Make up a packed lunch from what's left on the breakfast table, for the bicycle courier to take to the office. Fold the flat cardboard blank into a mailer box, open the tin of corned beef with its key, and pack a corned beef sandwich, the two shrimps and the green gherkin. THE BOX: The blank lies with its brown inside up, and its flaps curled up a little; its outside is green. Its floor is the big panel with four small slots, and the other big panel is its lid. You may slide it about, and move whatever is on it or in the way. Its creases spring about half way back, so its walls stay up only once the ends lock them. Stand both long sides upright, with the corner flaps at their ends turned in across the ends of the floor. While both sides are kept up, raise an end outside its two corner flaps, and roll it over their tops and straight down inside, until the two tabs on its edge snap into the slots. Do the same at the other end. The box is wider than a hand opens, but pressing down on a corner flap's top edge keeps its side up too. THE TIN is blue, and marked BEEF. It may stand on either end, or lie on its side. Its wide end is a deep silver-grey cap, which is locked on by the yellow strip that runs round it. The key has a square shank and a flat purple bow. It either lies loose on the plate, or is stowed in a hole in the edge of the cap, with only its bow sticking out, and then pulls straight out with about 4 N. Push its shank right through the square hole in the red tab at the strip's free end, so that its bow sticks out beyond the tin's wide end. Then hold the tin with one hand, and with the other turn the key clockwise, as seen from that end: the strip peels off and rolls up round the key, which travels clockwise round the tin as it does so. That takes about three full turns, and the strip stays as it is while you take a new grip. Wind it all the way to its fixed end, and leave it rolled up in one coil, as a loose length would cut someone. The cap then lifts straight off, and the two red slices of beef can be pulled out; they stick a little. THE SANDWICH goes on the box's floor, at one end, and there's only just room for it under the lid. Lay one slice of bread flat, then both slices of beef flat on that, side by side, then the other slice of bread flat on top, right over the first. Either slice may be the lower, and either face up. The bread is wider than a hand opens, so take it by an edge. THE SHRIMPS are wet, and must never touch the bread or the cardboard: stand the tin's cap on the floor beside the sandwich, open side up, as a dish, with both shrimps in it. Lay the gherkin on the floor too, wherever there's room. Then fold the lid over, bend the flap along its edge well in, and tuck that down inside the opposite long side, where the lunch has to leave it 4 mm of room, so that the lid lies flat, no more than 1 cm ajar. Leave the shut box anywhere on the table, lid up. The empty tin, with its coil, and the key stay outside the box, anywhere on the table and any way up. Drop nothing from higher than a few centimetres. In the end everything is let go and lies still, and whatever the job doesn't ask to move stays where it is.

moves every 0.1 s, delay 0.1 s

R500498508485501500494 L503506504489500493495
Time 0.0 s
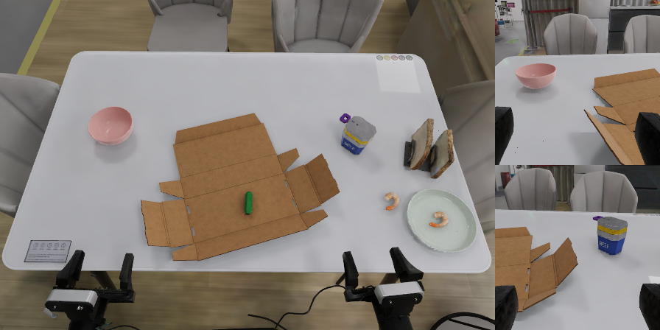C560 R564681299490509599599500510084 L424679299505507600600508495084

R500496516470501500494 L506512509478501486495
R496491525461500501492 L510514511470500482492
R492487531460499502494 L514504512470499479494
R489495536460497504491 L518501513470499479492
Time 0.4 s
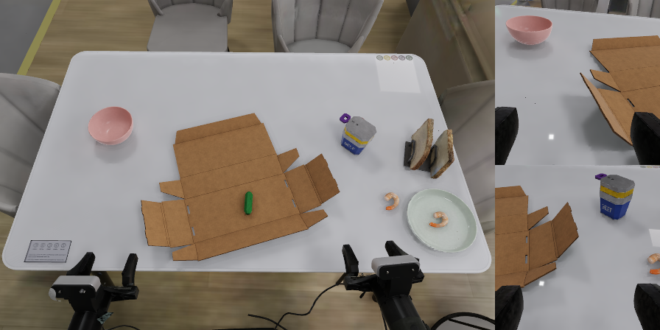C560 R563682304490543590600503510075 L425688300506534594600494495076

R487501539459496505494 L521502514470498479494
R484510540459494507492 L525503513470498480492
R483516540458494508494 L527505512469497480495
R482525538458492510491 L530505511468496481493
